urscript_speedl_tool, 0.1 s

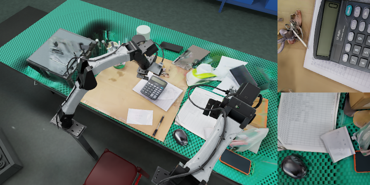R 337 650 329, 23 88 42, 88 0 -48, 98. L 66 790 679, 37 90 24, -39 38 -84, 97. Camera 958, 0 83 56, 100 0 0

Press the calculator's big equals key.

speedl(in_tool([0.000, 0.000, 0.000, 0.00, 0.00, 0.00]), a=5) # right
rq_move(0) # right
speedl(in_tool([0.000, 0.000, 0.000, 0.00, 0.00, 0.00]), a=5) # left
rq_move(1) # left
